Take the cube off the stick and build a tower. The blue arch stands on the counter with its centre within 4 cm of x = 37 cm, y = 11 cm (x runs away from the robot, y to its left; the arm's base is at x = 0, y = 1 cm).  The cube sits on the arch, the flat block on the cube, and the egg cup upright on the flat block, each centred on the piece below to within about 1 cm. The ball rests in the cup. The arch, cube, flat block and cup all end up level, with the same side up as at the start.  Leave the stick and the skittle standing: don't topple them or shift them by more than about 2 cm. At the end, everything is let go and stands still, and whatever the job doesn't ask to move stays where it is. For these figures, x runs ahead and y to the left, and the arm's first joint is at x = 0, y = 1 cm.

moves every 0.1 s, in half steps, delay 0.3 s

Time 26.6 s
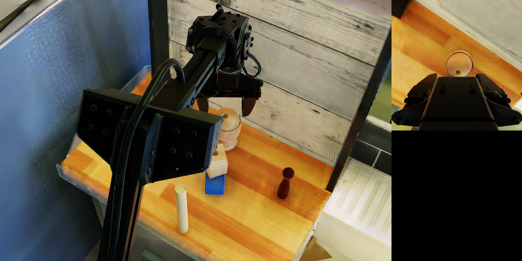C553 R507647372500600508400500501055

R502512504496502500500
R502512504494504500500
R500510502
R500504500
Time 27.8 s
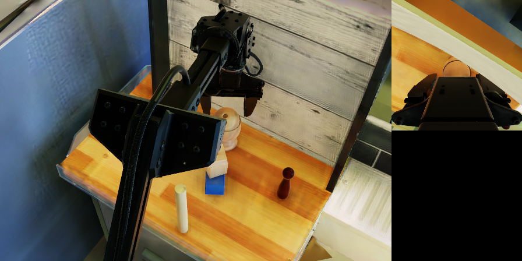C553 R508650374500600504400500504055

R500530498
R500528498
R500522498
R500520498
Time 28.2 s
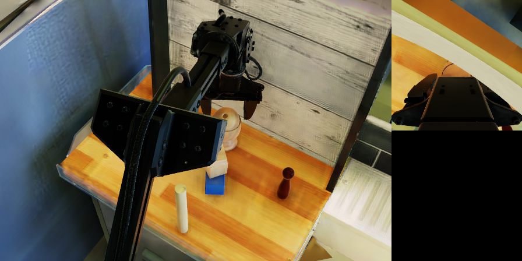C553 R509653375500600505400500504055

R500518498
R500520498
R500520500
R500516498
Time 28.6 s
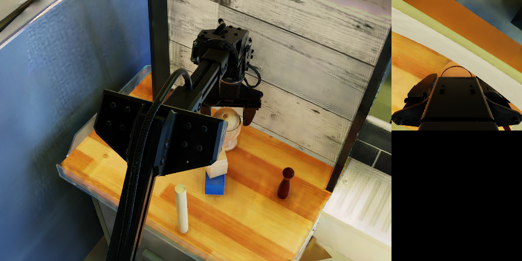C553 R509656375500600505400500504055

R500508498
R500504500
hold
R500504500
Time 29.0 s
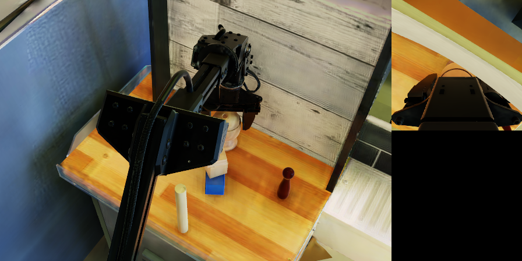C553 R509659375500600504400500504055

R500502500500500500460
R500502500500500500460
R500502500500500500460
R500502500500500500460
R502500500500500500460
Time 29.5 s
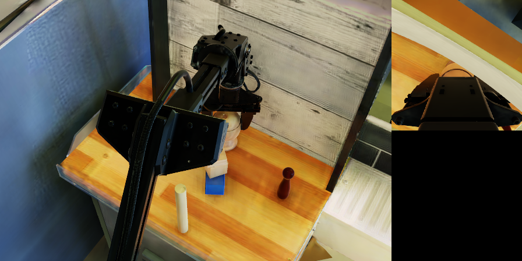C553 R509659375500600505400500504049

hold
R498468502502500500490
R496438506504500500490
R480412495
R461392485502500500490
R460386477
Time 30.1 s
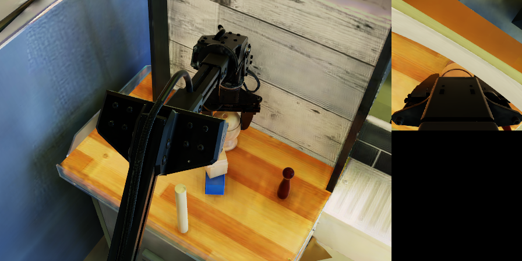C553 R508658374500600504400500504049

R470392472
R495426454
R514456447
R520472450504504498490
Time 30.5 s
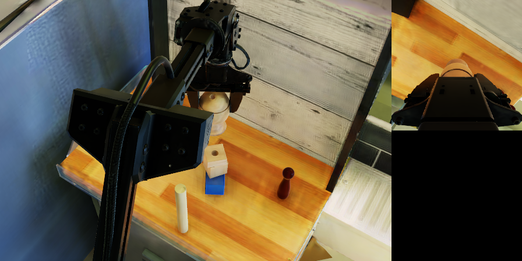C553 R502642371500600503400499504049

R520478468506504498490
R518486475504502498490
R512496475
R510500477500502500490
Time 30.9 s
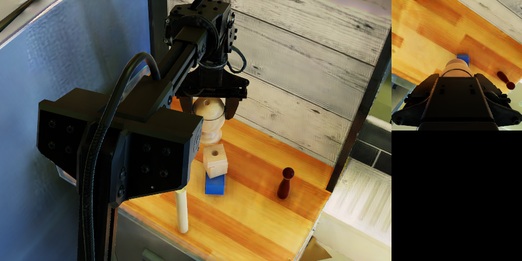C553 R501637362499600502400499504049

R511496481
R511494485502502500490
R509496491
R510500497506500498490
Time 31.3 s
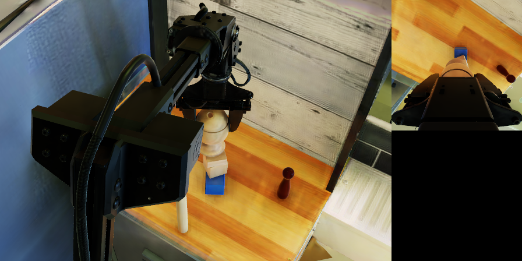C553 R502638357499600501400499504049

R508504499508500497490
R508500499508500497490
R508494499
R508492499
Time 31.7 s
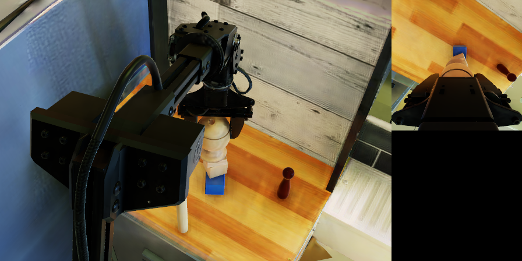C553 R502640356500600502400500504049

R508492499
R508492499
R508492499
R506494500
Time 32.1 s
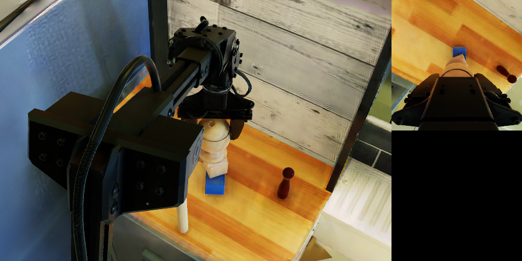C553 R503640356501600504400500503049

R504494500
hold
hold
hold
hold
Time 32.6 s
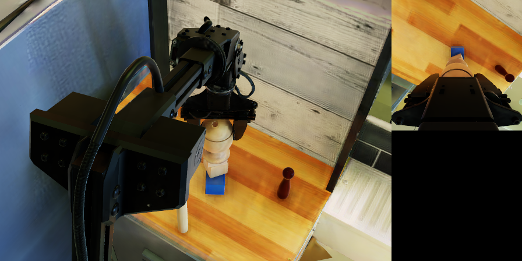C553 R504640356501600504400501504049

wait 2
R500500500498500500514
R500502500498500500508
R500502500500500500507
hold
